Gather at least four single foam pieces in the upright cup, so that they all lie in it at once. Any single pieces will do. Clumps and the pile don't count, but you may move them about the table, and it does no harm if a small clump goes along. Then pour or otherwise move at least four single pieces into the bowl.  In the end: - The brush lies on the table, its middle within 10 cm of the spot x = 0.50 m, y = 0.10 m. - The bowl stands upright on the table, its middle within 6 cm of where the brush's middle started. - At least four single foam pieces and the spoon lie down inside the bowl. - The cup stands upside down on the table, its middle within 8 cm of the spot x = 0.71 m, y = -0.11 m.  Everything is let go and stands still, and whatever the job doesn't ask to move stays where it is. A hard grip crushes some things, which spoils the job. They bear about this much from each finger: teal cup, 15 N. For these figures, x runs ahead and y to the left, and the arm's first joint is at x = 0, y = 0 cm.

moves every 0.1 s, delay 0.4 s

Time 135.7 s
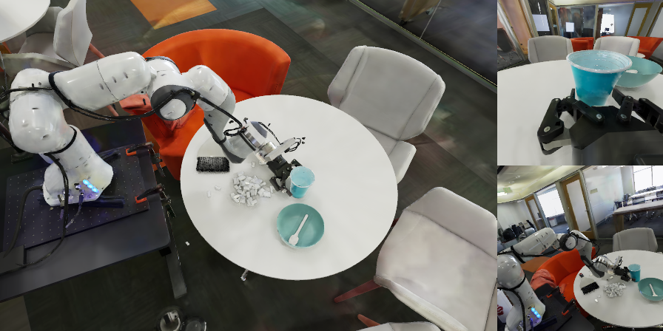C556 R559755394566528430427501432087e446643415

R503504502
R503503502
R502503501
R502502501
R501501500
hold
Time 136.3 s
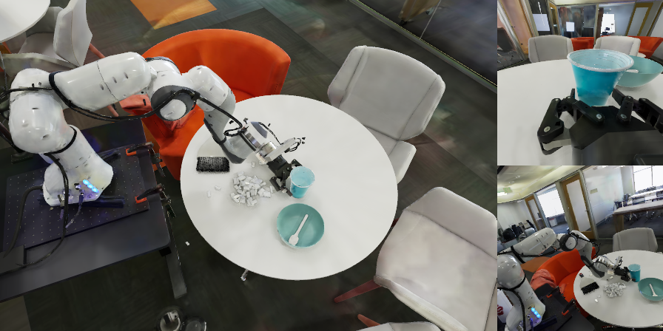C556 R559755395566529431427501431087e446643415

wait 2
R500501501500500501484
R500500501500500500485
R500500500500500500487
hold
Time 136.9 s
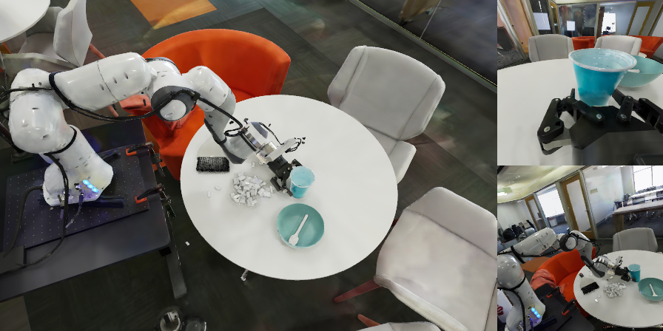C556 R559756395566529431428500431087e446644415

hold
hold
hold
hold
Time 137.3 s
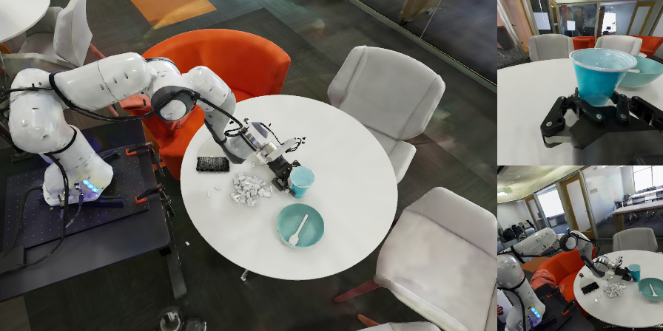C556 R559756395566530431428500431072e446643415

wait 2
R499494501
R499487501
R503472494503502497500
R507458487506504493500
R510450477511506488500
R510450469515508484500
R510454462517509483500
R510458458518510482500
R510466458516509483500
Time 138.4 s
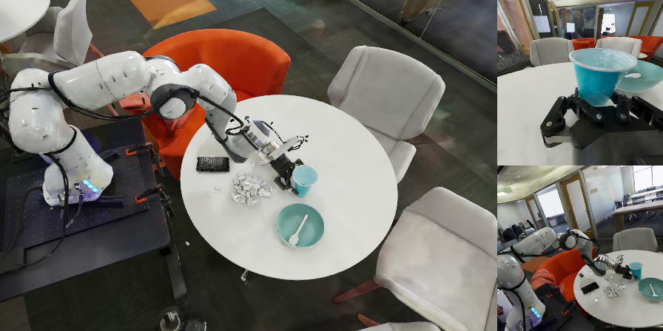C556 R563750393567528431427504432072e446641414

R511471460515508484500
R508479469512506488500
R508484474509504490500
R509487478507503492500
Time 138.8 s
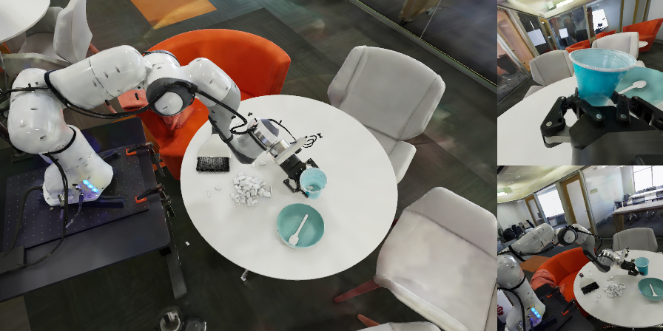C556 R569737382565526429424527440072e448634410

R510489481506502493500
R508492486505502495500
R508494488504501496500
R507496490503501497500
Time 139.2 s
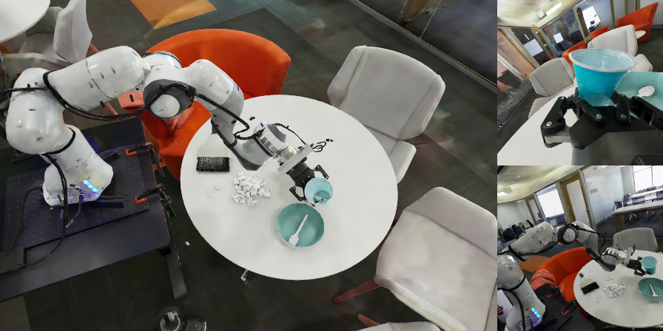C556 R573732371564526428425541448072e449631405

R507497491502500497500
R507498492502500497500
R507499492501500497500
R505499495501500497500
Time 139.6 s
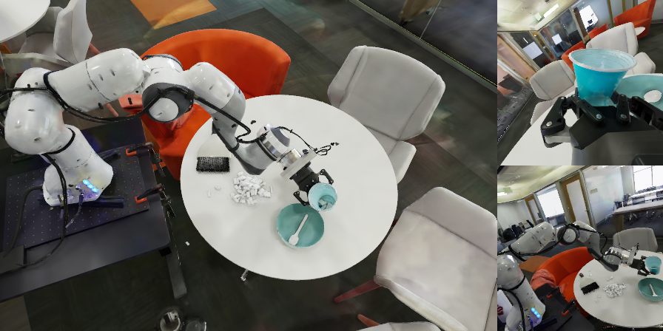C556 R576730366563527428425545451072e449631402

R505500495
R506500495
R505500496
R504499497
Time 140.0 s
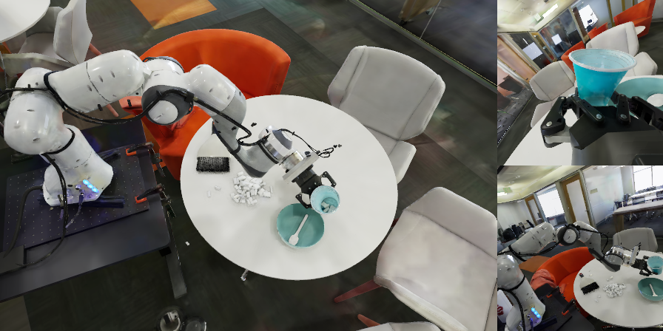C556 R577729363564527428425546452072e450632400

R503499499
R503499500
R502499500
R502499500
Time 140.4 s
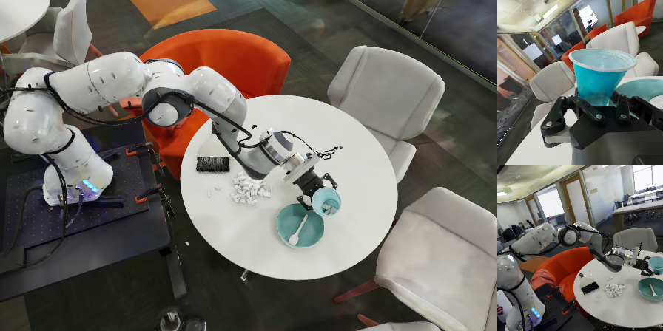C556 R578730361564527428426546452072e450633400

hold
hold
hold
hold
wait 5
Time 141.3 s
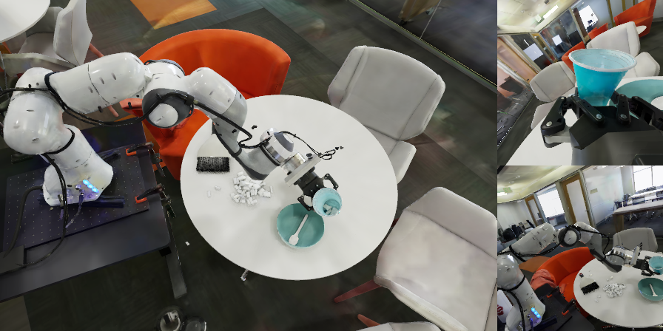C556 R579729361564526428426547452072e450633399

hold
R500500501503501498500
R500500500505502495500
R500500500511505488500
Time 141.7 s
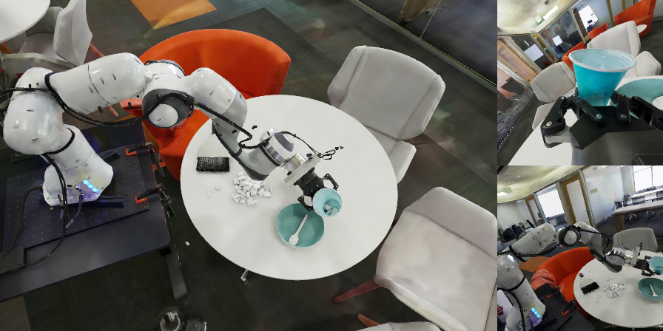C556 R579729361564526428427548452072e450633399

R499500500516507482500
R499500500521509476500
R499500500525510473500
R499501500525510472500
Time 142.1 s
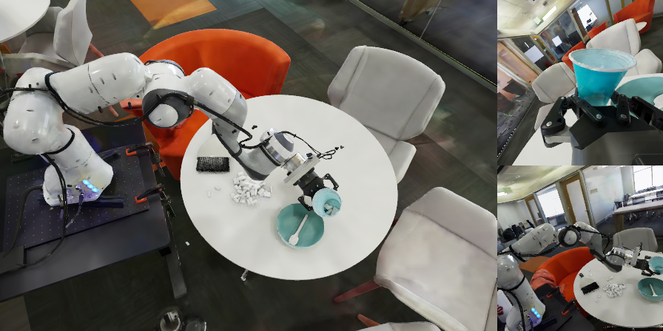C556 R579729361564526428428552455072e450633399

R499501500525510473500
R498501500523509476500
R498501501521509478500
R498500501518508481500
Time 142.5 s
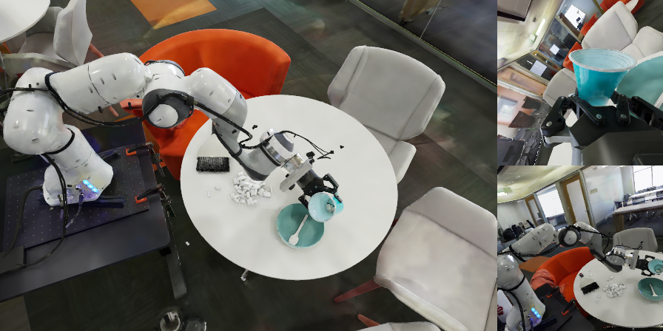C556 R579729361564526428441576474072e450633399

R498500502517507483500
R498500502516507484500
R498499501515507484500
R498499501515507484500
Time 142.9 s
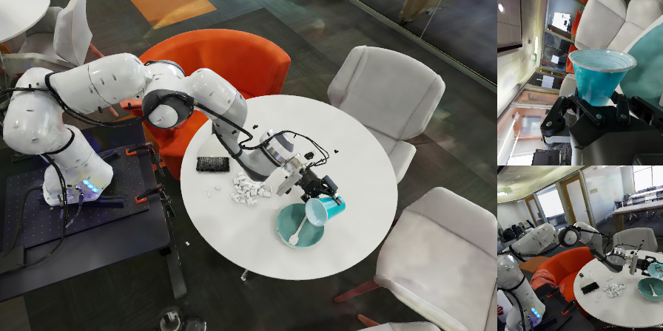C556 R579729360565525428462592498072e450633399

R498498501515507484500
R498498501515507484500
R498497500515507484500
R497497500514507484500
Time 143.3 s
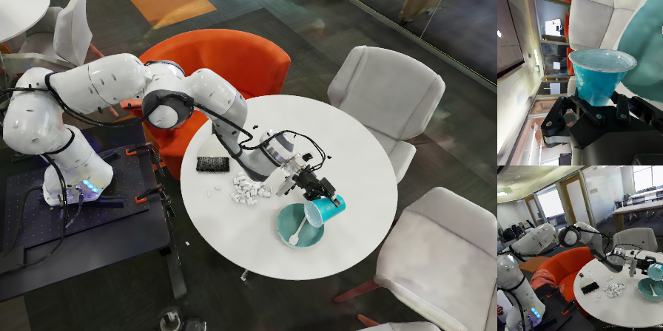C556 R579730361565526428479597516072e450633399

R497497500514507484500
R497496501514507484500
R497495501514507484500
R496490500515508483500
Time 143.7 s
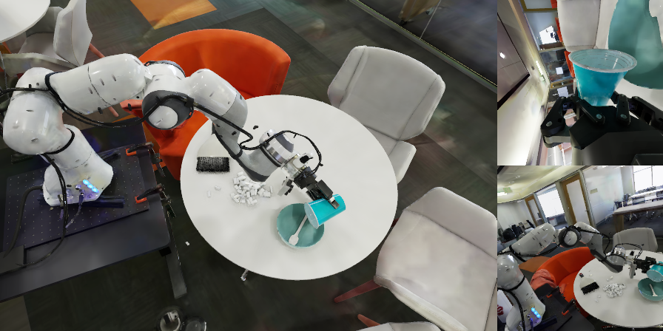C556 R579730361565526428498595532072e450633398

R496486500515508483500
R496480500516508482500
R495476501516509482500
R490474508516509482500
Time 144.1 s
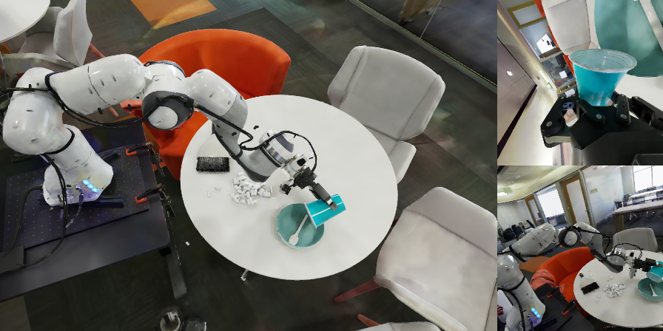C556 R580730361565526429516587547072e450633398

R484474516516509483500
R473478537514508483500
R464481555512507484500
R457486569511507483500
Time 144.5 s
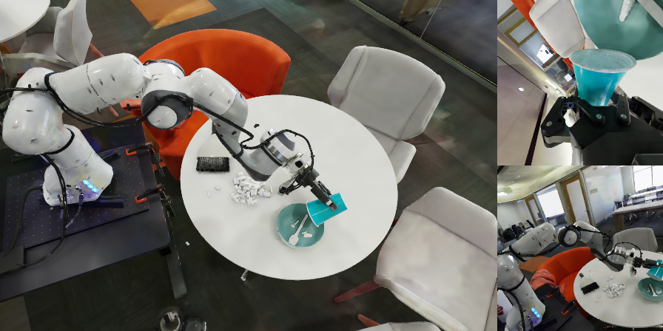C556 R581727361566526429535573559072e450632398

R453489575511507483500
R451494573512508482500
R451497568513510482500
R452501562513511482500
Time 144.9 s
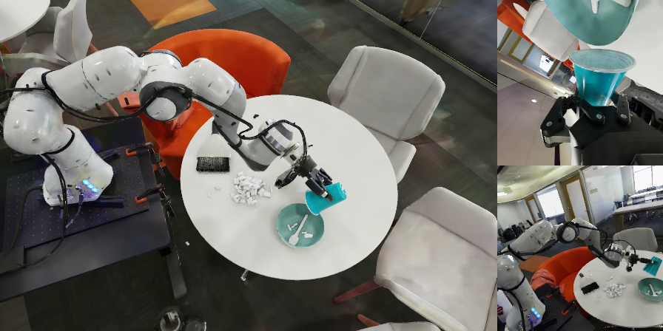C556 R579723372566525430551553568072e449627402

R454504559513511482500
R459510551512510483500
R463515545510509484500
R469522534507508488500
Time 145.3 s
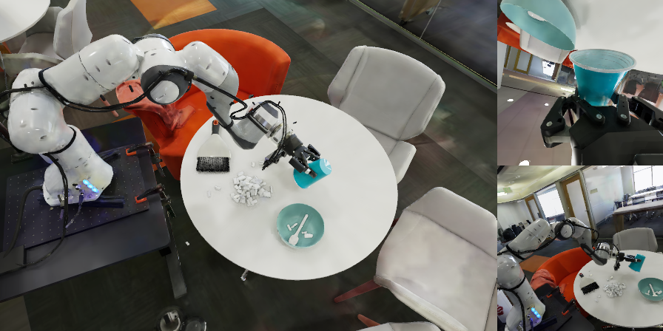C556 R570723397569522430563530572072e446624413

R475526526505508490500
R483527513502507494500
R488526504500507497500
R491520498499506499500
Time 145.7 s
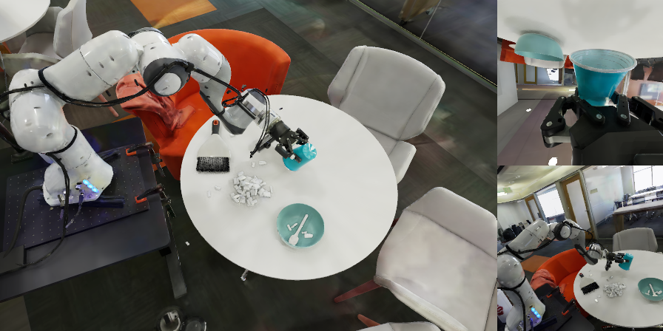C556 R560727415569519430570507571072e442627422

R493513496499506500500
R492508497498505501500
R492505496498505501500
R491504496498505502500
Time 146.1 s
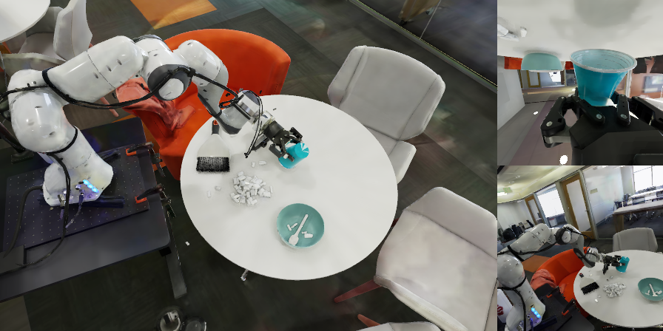C556 R557735421569518430572499570072e441634426

R491504496498505502500
R491503496498505502500
R490502496498505502500
R490501495498505502500
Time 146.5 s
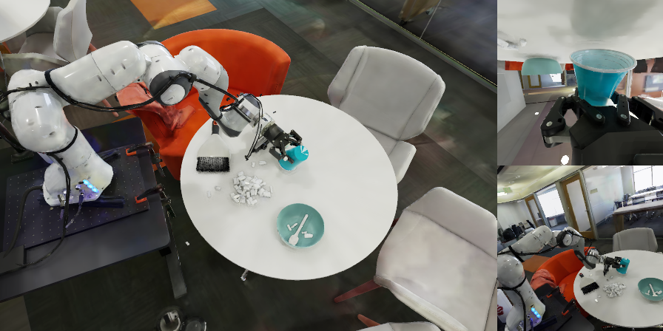C556 R557738421569518430572498570072e441639426

R490500495498505502500
R490499495498505502500
R490499495498505502500
R490499495498505502500
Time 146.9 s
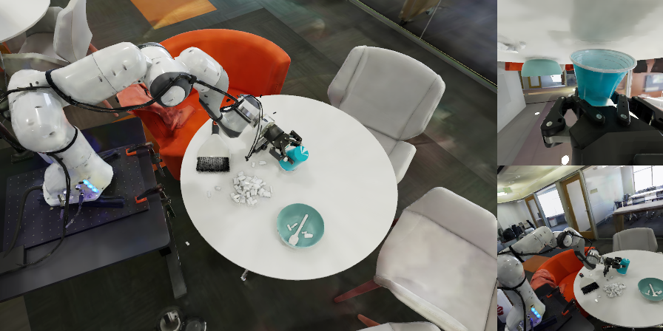C556 R558739421569518430572498570072e441640426

R490499495498505502500
R490500495498505502500
R491499497498504502500
R493499499497503502500
R494499500497502502500
R495499501498502502500
R495499502498501502500
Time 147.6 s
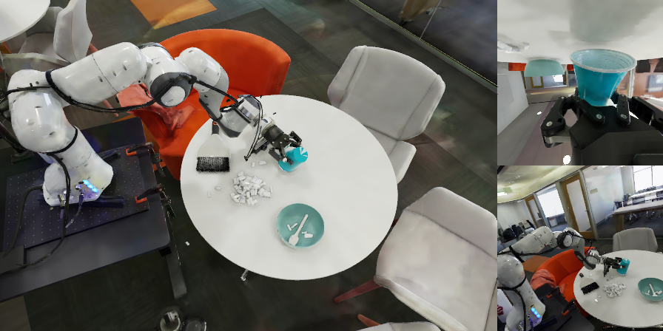C556 R557739420567518428574497568072e441640426

R496499502498501502500
R496499502498501502500
R496499502498501502500
R496499501498501502500
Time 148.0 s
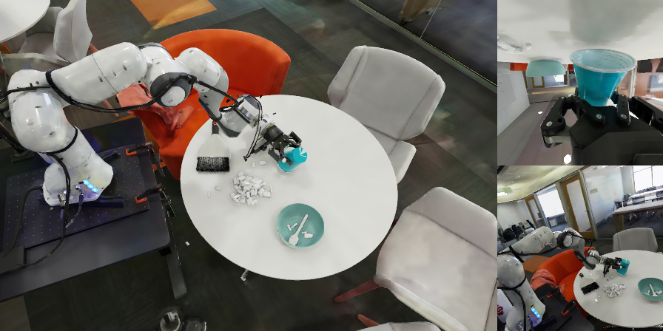C556 R556739420566518427574497567072e441640426

R496499501498501502500
R496499501498501502500
R496498501498501502500
R497498501498501502500
R497498501
R497498501
R497498501
R497498501498501501516
R497499501498501501516
R498499501499501501513
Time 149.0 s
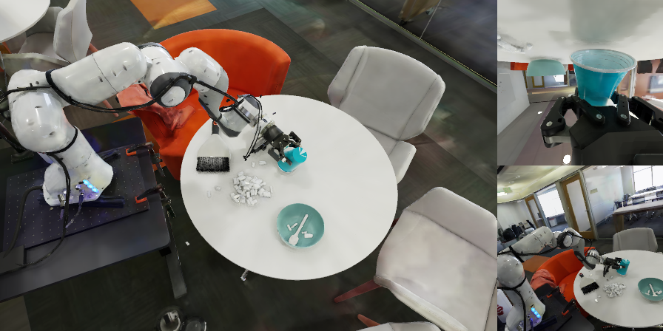C556 R556739420566518427574498567072e441640426

hold
hold
hold
hold
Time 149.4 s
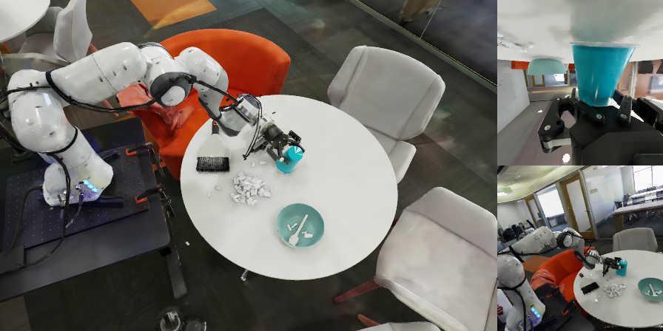C556 R555739420565517426575499566086e441640426

hold
hold
hold
hold
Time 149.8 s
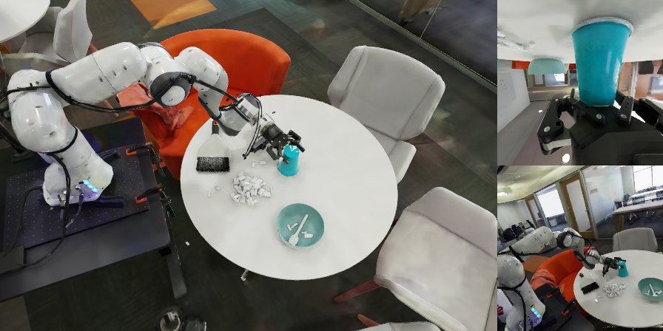C556 R555739420565517426575500566088e441640427

R497500503
R493499507
R489497512
R486494516
R484487517
R484481516
R485463512
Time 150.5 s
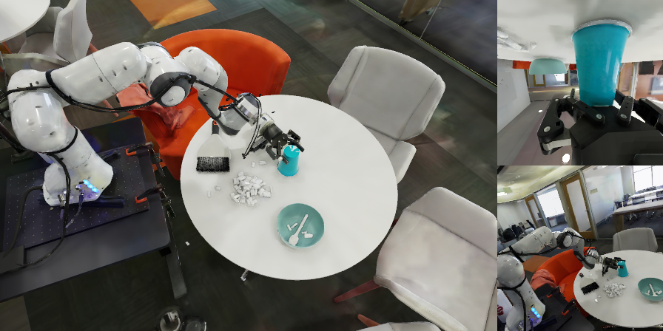C556 R554739421565518426575500566088e441640427

R485448508
R486439505
R485437503
R484445501
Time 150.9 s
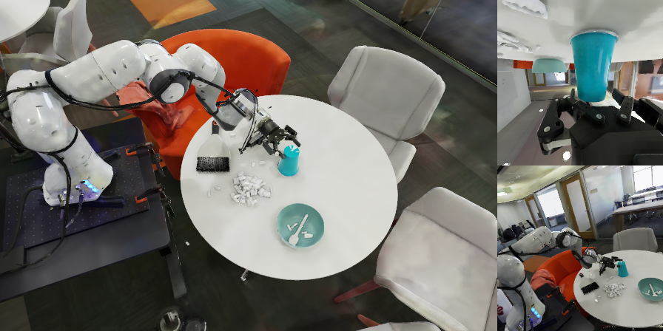C556 R551737427565517426576500566088e439639430

R482454499
R483467496
R484477495
R487485494
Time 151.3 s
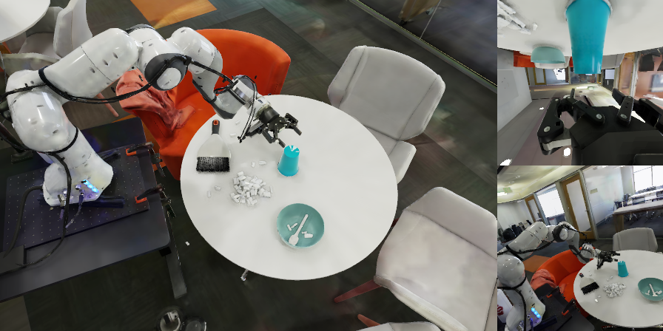C556 R550722431564516425576499565088e438628431

R489490494
R491493495
R492494496
R492493496
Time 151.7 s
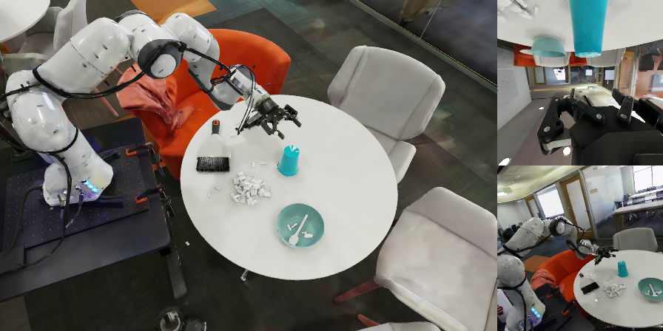C556 R549714432564517425576500565088e436619430

R493493496
R493493496
R493493496
R493493496
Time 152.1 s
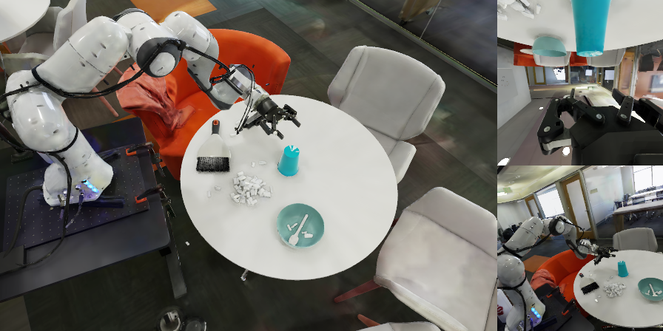C556 R548713431564517425576500565088e436617430

R493493496
R493493497
R494496497
R495500498
R497503498
R498504499
R499504500
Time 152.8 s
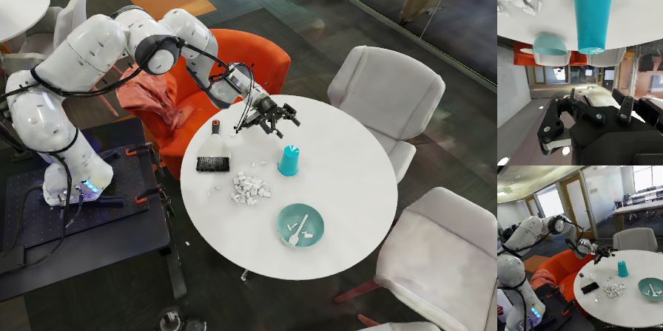C556 R547711431564517425576501565088e435615430

R500503500
R500502500
R501502500
R501502500
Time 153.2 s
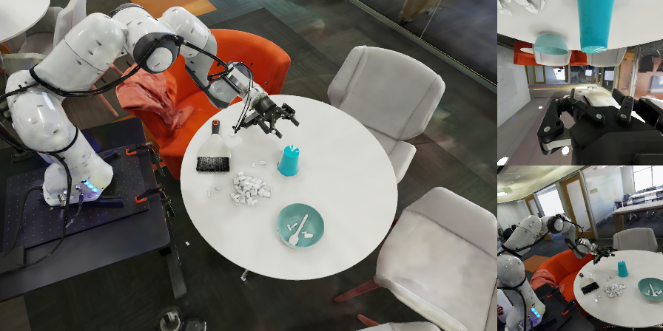C556 R546711430564517425575502566088e435614430

R501502500
R501502500
R501502500
R501502501
R502501501
R502501501
R502501501
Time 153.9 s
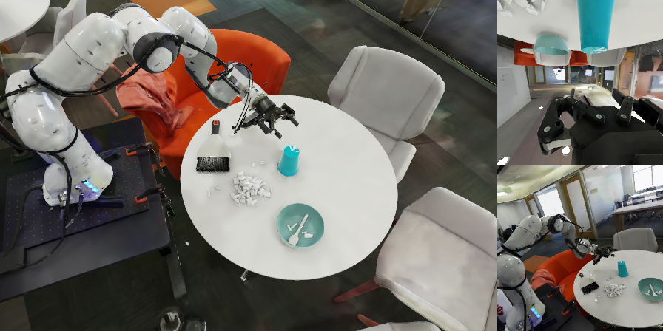C556 R546711430564517425576501566088e435614430

R502501501
R502501501
R502501501
hold
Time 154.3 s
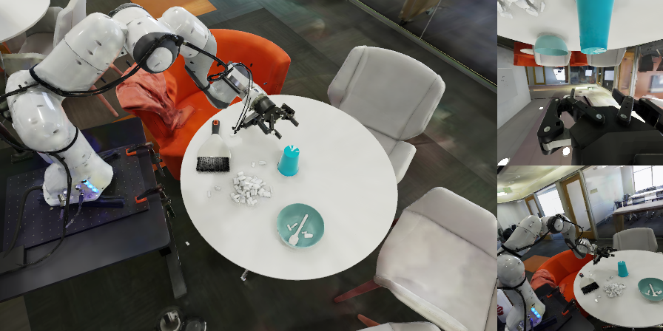C556 R546711430565517426575500566088e435614430

done
